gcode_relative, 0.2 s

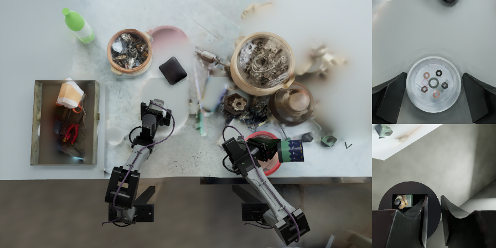R 314 -311 214, 50 -77 -39, 82 27 50, 19. L 485 178 19, 82 -22 -52, -26 -97 0, 87. Camera 294 51 1306, 9 0 -100, -1 -100 0

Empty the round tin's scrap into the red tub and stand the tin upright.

T1 G91 G1 X-0.2 Y0.8 Z2.0 A0.6 B0.0 C0.1 S0.0
